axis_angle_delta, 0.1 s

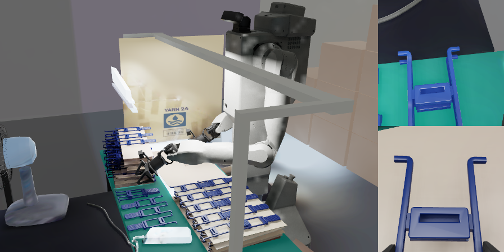R 302 -249 68, 79 -20 -58, -25 -97 0, 57. L 647 46 102, 80 -10 -59, -11 -99 0, 86. Camera 950 1645 960, -31 -89 -34, -94 33 0

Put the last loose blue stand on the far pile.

right position: 0.4 0.2 0.7; rotation: -0.79 0.14 -0.59 0.3; gripper: 3.0
left position: 0.0 0.0 0.0; gripper: 8.8
